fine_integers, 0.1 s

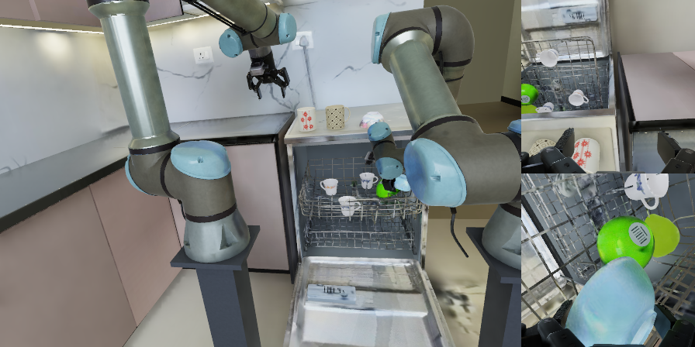R 689 -185 -841, 51 -28 -81, 70 -41 58, 83. L 586 266 -442, 42 -4 -91, 8 100 0, 87. Camera -570 12 -315, 90 26 -33, 23 -96 -13
68929,-18478,-84055,22370,12886,4322,8316,58625,26589,-44206,1123,27064,-282,8724

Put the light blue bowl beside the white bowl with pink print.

68712,-18534,-83501,22365,12879,4343,4297,58634,26585,-44205,1121,27058,-278,8741
